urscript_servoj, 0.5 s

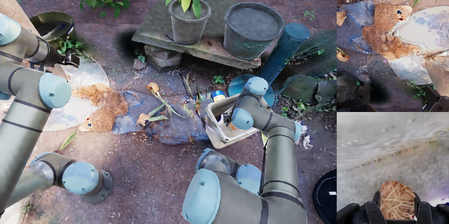R joints 63 -119 141 -113 -91 -30, 290 -332 111, -1 -1 -100, -6 100 -1, 52. L joints 73 -126 111 -102 -82 -15, 375 395 418, 47 1 -88, -2 100 0, 87. Camera -149 1 986, 50 -1 -87, 1 -100 2
servoj([1.0964, -2.0716, 2.4584, -1.9687, -1.5851, -0.5253]) # right
rq_move(103) # right
servoj([1.2738, -2.1938, 1.9302, -1.7854, -1.4296, -0.2647]) # left
rq_move(1) # left

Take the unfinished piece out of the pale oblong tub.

servoj([1.0974, -2.1275, 2.3326, -1.7879, -1.5850, -0.5241]) # right
rq_move(220) # right
